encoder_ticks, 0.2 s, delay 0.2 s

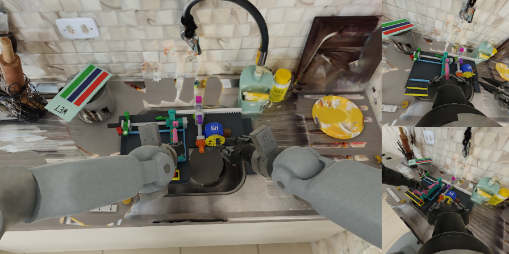R joints -90 -53 38 123 124 -4 0, 496 -168 176, 58 39 -72, 56 -83 1, 30. L joints -78 -90 117 -113 157 -10 -22, 507 -28 152, 57 -15 -81, 7 -97 23, 14. Camera 126 -62 952, 48 -2 -88, -4 -100 0
1023,1440,2480,3453,3460,1999,2045,30,1164,1024,3377,767,3832,1935,1796,14

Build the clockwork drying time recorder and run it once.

1023,1440,2480,3453,3460,1999,2045,30,1185,1060,3379,759,3857,1911,1825,0
